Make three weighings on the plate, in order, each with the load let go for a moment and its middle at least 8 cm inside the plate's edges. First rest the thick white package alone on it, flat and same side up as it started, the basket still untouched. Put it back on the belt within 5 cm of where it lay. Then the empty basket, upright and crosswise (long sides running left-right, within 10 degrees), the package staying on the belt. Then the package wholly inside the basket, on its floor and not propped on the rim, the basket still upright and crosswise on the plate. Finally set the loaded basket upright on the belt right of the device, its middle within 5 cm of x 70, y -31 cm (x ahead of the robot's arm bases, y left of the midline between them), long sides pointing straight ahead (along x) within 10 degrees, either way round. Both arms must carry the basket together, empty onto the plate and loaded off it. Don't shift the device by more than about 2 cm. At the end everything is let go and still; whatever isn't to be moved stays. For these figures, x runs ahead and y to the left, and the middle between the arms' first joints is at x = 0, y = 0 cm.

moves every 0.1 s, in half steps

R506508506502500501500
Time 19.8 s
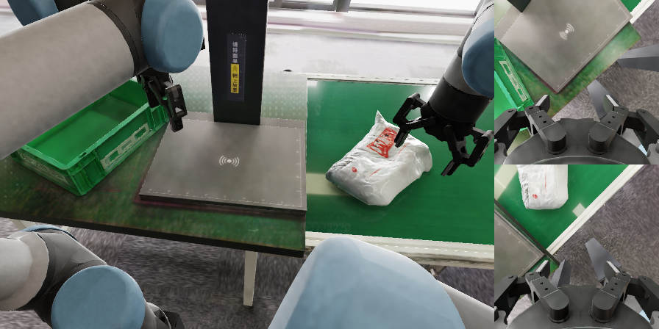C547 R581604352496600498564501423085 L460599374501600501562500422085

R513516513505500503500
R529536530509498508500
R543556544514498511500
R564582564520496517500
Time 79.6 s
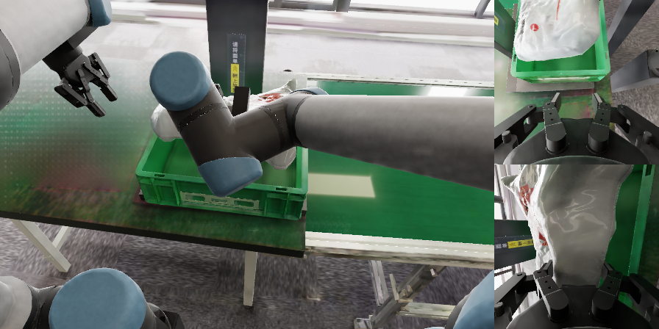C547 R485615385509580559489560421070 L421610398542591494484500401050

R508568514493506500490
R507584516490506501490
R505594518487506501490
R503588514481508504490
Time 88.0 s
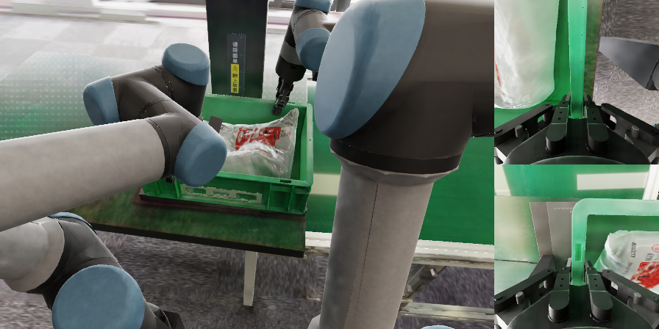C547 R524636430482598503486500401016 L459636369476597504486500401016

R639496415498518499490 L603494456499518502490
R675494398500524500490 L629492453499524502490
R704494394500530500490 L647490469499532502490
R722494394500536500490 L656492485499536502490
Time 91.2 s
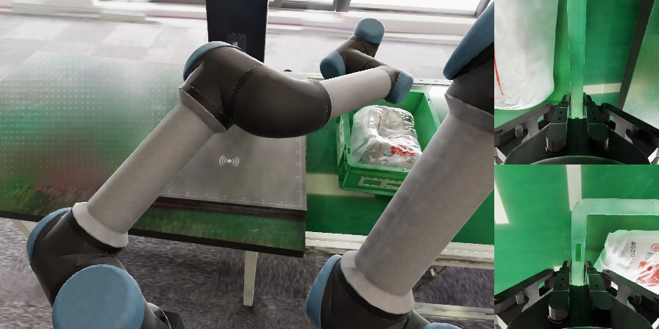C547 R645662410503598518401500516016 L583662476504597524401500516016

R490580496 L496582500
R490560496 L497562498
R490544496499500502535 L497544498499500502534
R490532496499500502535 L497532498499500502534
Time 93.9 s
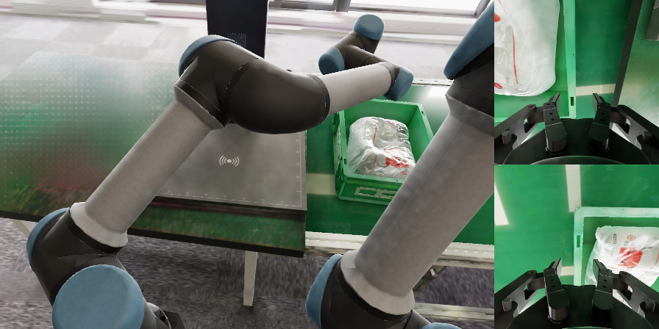C547 R646658408502599517401499516050 L581659474503597524401499516050

R549386460 L462380441
R535424470 L474418455
R523454482 L486448470
R514476490 L495470482
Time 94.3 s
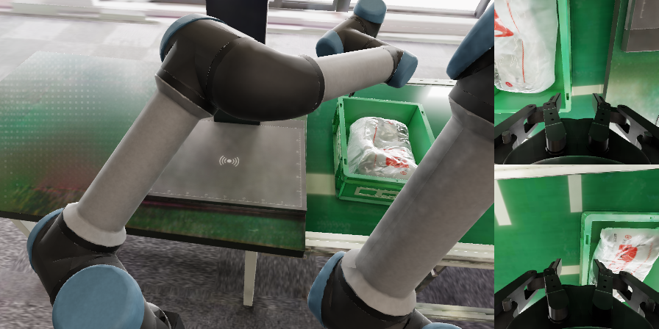C547 R651645403502599517401500516050 L576646468504597524401500516050

R508488495 L500484488
R504494498 L503490492
R503496499 L504494493
L503496495
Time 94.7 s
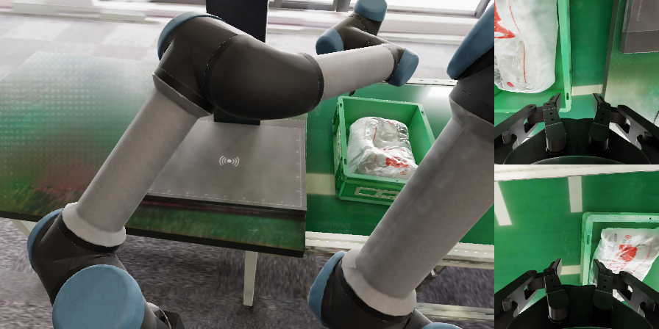C547 R652644403502599517401500516050 L576644467504597524401500516050

L503498495
hold
hold
hold
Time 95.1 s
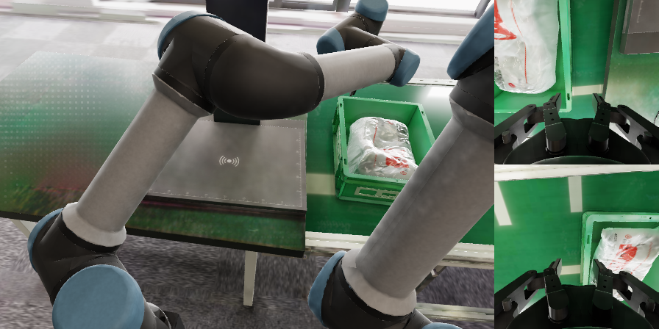C547 R652644403502598517401499516050 L576644466504597524401500516050

hold
hold
hold
hold
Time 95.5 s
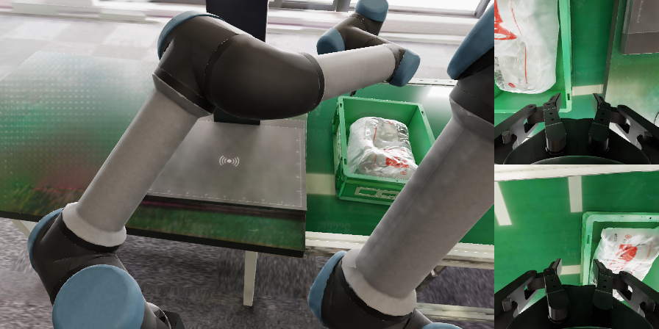C547 R652644403502598517401499516050 L576644466504597524401500516050

hold
hold
hold
hold
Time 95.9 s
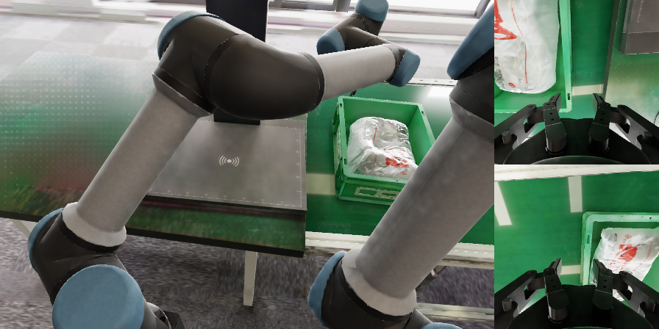C547 R652644403502598517401499516050 L576644466504597524401500516050

hold
hold
hold
hold
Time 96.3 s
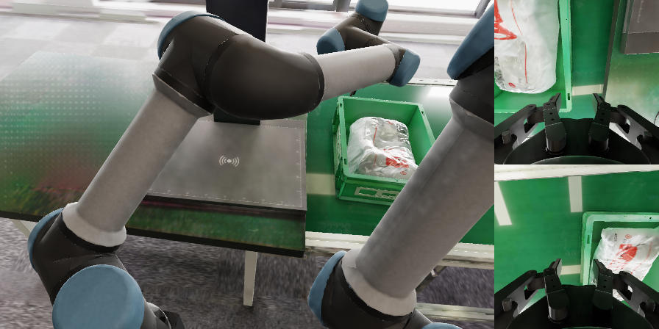C547 R652644403502598517401500516050 L576644466504597524401500516050

done
